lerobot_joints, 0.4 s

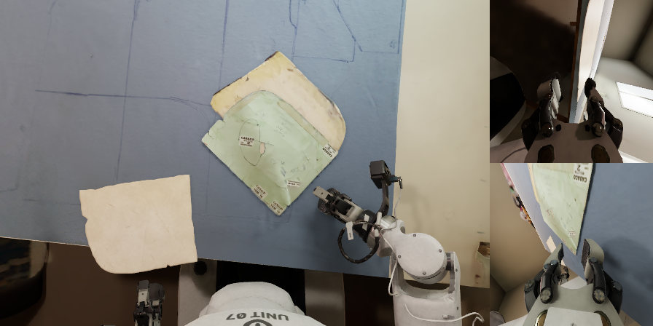R joints -120 -77 98 -125 -18 20 58, 260 -138 47, 46 64 -61, -36 -50 -79, 35. L joints 158 -89 -85 -96 -2 -48 9, 33 270 2, 91 15 -39, 39 6 92, 44. Camera 300 -2 865, 4 4 -100, 0 -100 -4
{"right_j1.pos": -120.1, "right_j2.pos": -77.0, "right_j3.pos": 97.7, "right_j4.pos": -125.5, "right_j5.pos": -17.7, "right_j6.pos": 20.3, "right_j7.pos": 57.7, "right_grip.pos": 29, "left_j1.pos": 158.0, "left_j2.pos": -88.9, "left_j3.pos": -85.1, "left_j4.pos": -96.4, "left_j5.pos": -2.1, "left_j6.pos": -48.1, "left_j7.pos": 9.4, "left_grip.pos": 37}

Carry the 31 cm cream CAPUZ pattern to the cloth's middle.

{"right_j1.pos": -119.9, "right_j2.pos": -76.3, "right_j3.pos": 97.6, "right_j4.pos": -128.4, "right_j5.pos": -17.9, "right_j6.pos": 20.4, "right_j7.pos": 58.5, "right_grip.pos": 28, "left_j1.pos": 158.0, "left_j2.pos": -88.9, "left_j3.pos": -85.1, "left_j4.pos": -96.4, "left_j5.pos": -2.1, "left_j6.pos": -48.1, "left_j7.pos": 9.4, "left_grip.pos": 38}
